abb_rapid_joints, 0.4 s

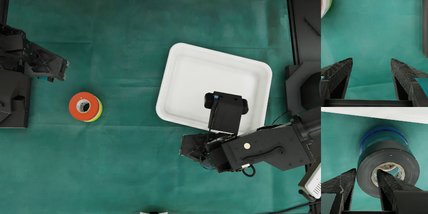R joints 24 10 21 0 59 123, -149 -134 79, 0 0 -100, -17 -99 0, 23. L joints 10 -23 52 1 60 111, 40 270 97, 0 0 -100, 19 98 0, 42. Camera -137 3 676, 16 -3 -99, 1 -100 3
T_ROB_R: MoveAbsJ [23.6,10.1,21.2,0.1,58.8,123.3], vmax, fine, tool0;
T_ROB_R: g_MoveTo 22.5;
T_ROB_L: MoveAbsJ [10.4,-22.7,52.2,0.6,59.7,111.2], vmax, fine, tool0;
T_ROB_L: g_MoveTo 42.4;

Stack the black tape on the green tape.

T_ROB_R: MoveAbsJ [24.2,10.8,22.3,0.2,56.9,123.7], vmax, fine, tool0;
T_ROB_R: g_MoveTo 10.1;
T_ROB_L: g_MoveTo 42.9;
